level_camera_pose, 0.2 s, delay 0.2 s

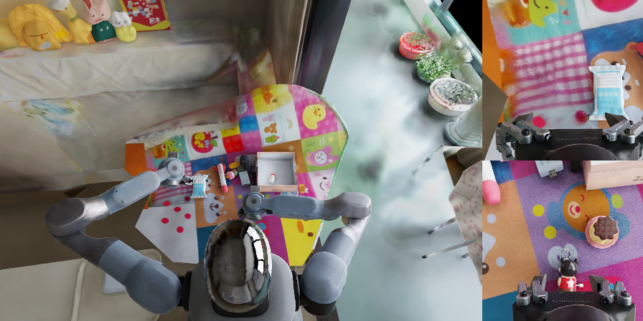R 9 1313 461, -7 98 18, 99 9 -10, 63. L -315 1196 578, -14 95 27, 99 13 5, 102. Camera 1348, -2 86 50, 100 2 0
R502828365493598518599509490063 L421799394486595527599513505102

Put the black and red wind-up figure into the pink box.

R502832366494598518599508490022 L421799394486595527599513504103
